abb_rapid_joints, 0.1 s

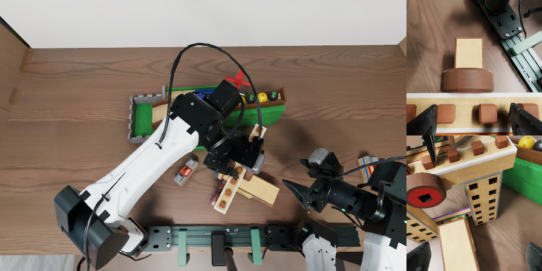R joints -27 42 48 -77 -53 -60, 167 -185 240, 55 61 -57, 70 -71 -10, 72. L joints -42 97 89 -73 38 74, 186 -47 238, -31 -55 -78, -88 47 2, 57. Camera 60 37 806, 34 2 -94, 0 -100 -2
T_ROB_R: MoveAbsJ [-26.9,41.8,47.7,-77.0,-52.8,-60.1], vmax, fine, tool0;
T_ROB_R: g_MoveTo 72.5;
T_ROB_L: MoveAbsJ [-41.9,97.1,88.8,-73.2,37.8,74.2], vmax, fine, tool0;
T_ROB_L: g_MoveTo 56.9;

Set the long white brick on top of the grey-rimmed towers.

T_ROB_R: MoveAbsJ [-31.6,46.3,49.0,-75.6,-51.1,-62.4], vmax, fine, tool0;
T_ROB_R: g_MoveTo 57.5;
T_ROB_L: MoveAbsJ [-38.5,98.4,95.2,-79.7,39.7,78.9], vmax, fine, tool0;
T_ROB_L: g_MoveTo 57.1;
